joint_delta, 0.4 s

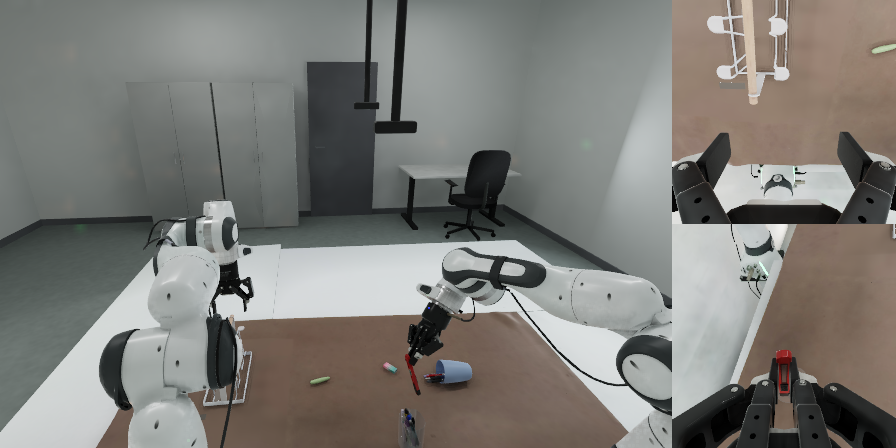R joints 21 -15 -1 -125 43 99 -89, 342 -87 276, -39 57 -72, 92 28 -28, 12. L joints -4 -2 3 -93 -2 84 0, 513 436 337, -15 -3 -99, 5 -100 3, 88. Camera -411 180 976, 93 -7 -36, -7 -100 0

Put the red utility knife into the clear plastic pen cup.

R517462478450524495305488 L500500500500500500500501
